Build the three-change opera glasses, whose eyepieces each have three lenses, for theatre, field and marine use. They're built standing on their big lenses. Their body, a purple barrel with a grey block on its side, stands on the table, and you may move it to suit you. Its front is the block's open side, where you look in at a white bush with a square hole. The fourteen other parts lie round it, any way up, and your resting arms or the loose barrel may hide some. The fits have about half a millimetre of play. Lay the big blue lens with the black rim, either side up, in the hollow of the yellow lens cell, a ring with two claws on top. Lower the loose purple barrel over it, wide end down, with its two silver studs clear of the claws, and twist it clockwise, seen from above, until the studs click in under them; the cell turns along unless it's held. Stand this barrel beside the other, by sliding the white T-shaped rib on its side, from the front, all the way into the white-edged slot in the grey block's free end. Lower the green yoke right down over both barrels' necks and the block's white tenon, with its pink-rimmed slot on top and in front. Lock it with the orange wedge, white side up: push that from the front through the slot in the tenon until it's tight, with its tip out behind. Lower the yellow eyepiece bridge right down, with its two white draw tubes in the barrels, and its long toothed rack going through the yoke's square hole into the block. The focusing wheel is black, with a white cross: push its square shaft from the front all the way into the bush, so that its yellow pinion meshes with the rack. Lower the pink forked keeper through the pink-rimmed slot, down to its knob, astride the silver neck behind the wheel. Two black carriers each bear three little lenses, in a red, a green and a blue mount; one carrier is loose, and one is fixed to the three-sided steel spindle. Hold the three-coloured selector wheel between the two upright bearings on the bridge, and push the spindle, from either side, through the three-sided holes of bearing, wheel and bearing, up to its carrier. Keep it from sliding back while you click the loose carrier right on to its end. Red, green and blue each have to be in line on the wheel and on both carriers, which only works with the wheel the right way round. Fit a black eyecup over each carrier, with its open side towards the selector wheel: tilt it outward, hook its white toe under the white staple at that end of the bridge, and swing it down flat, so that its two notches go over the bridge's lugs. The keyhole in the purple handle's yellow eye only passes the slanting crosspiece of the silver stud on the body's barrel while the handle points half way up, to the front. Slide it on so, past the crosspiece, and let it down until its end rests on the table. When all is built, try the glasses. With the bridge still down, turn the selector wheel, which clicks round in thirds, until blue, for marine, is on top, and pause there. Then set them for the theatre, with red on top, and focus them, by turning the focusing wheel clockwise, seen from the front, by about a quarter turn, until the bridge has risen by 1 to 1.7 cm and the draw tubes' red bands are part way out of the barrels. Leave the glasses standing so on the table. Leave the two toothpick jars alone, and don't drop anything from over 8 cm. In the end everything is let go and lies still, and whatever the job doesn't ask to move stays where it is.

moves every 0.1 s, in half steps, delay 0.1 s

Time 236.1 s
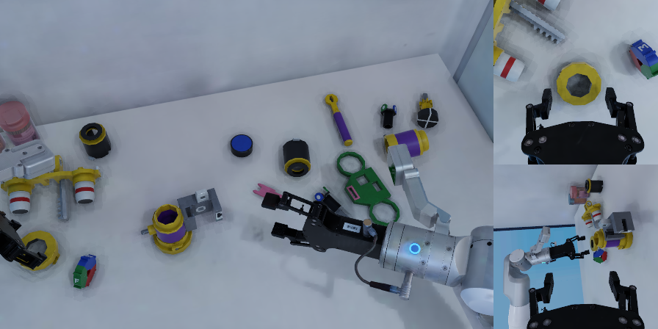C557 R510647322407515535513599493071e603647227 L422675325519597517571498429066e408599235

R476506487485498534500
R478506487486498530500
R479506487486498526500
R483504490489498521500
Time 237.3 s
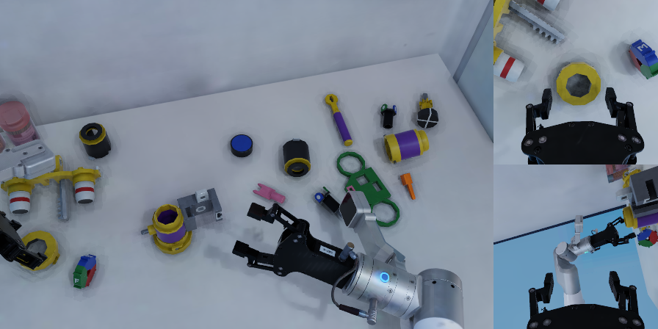C557 R502648318407482533474594477071e592653223 L422675325519597517571499429066e408597235

hold
hold
hold
hold
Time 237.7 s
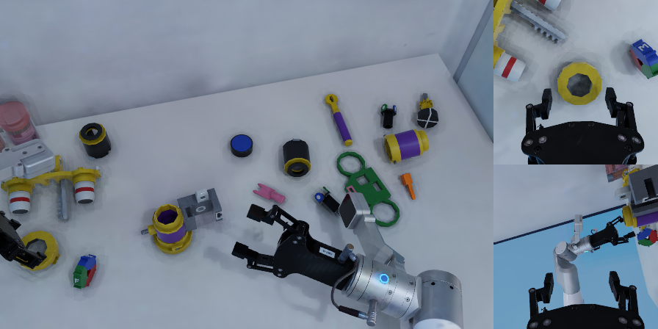C557 R502648318407483532474594477071e593653223 L422675326518597517571499429066e408596235

hold
hold
hold
L504514503
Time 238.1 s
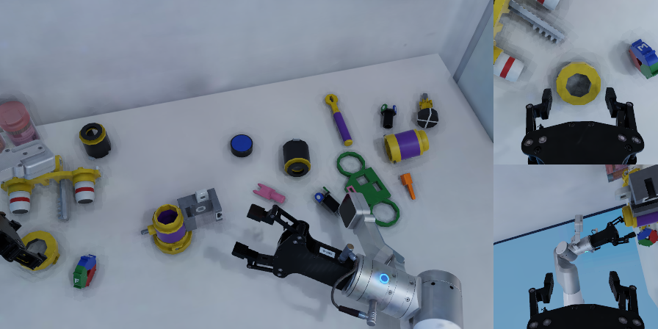C557 R502648318407483533474594477071e593653223 L422675325518597517571499429066e408597235

L506526503500498500500
L508530501
L506526501
L504520501
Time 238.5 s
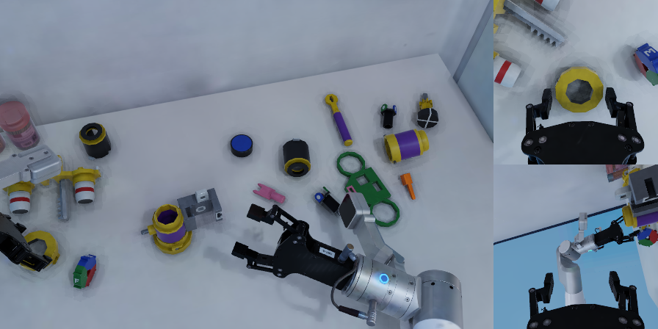C557 R502648318407483532474594477071e593653223 L423680326518597517571499430066e409599236

L502514500
L502512502
L504514503
L504512501
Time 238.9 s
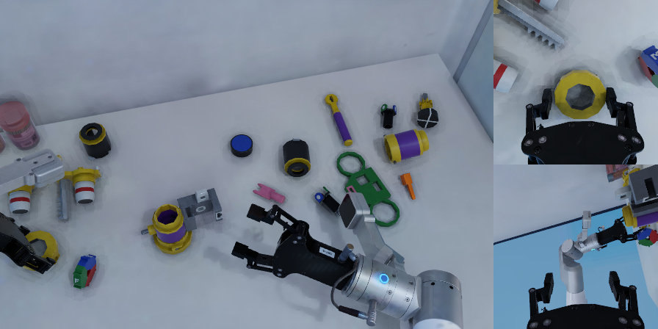C557 R502648318407483533474594477071e593653223 L423682327518597517571499430066e410600237

L504510501
L502510500
L502506500500498500460
L502502500500498500460
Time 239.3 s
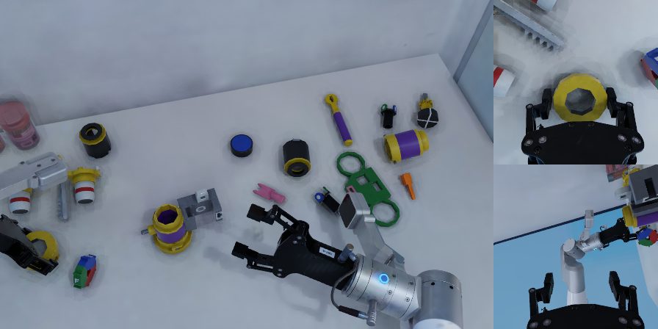C557 R502648318407483533474594477071e593653223 L423684327518597517572499430060e411601237

L502500498500500500460
L504502499500502500460
L502502498500500500460
hold
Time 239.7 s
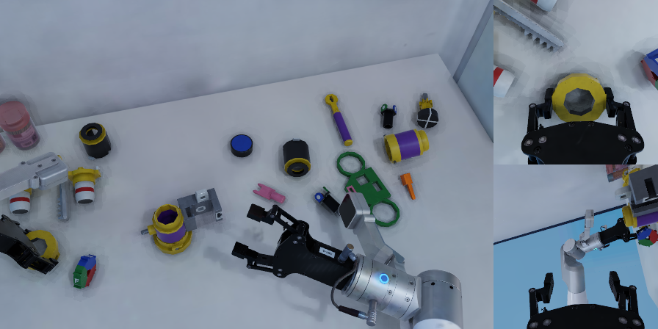C557 R502648318407483533474594477071e593653223 L423684327518597518572500430060e410601237

hold
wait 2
R487498504 L502478500503500496490
R475494507 L504458501505500495490
R471492508 L522442501514500486490
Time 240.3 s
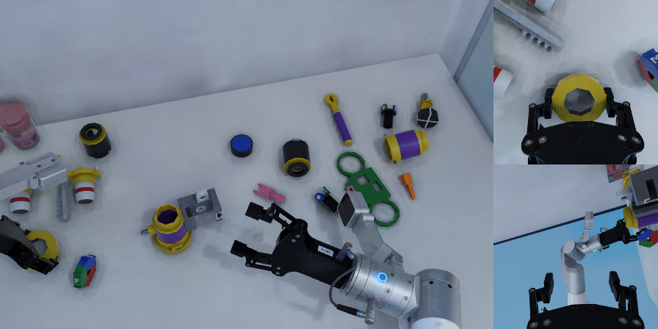C557 R501647319407482533474594477071e592653224 L423681326519596519572499430060e408600234

R471494506 L542440500521502479490
R479498505 L531460498516502484490
R490500501 L541470497516502484490
L559468498521500479490
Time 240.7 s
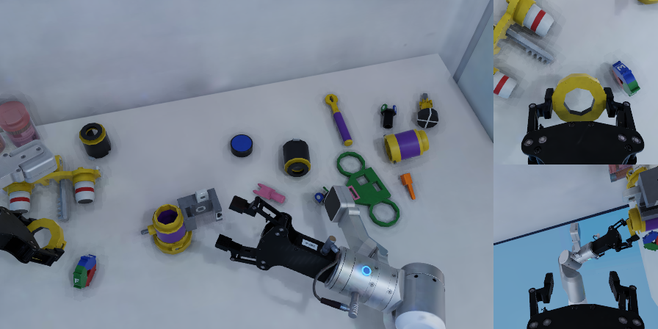C557 R497646320407482533474594477071e590653225 L432671327532589531571499430060e402601227

L547478494516502482490
L545482492516502484490
L559474496521500479490
L549480492514502482490
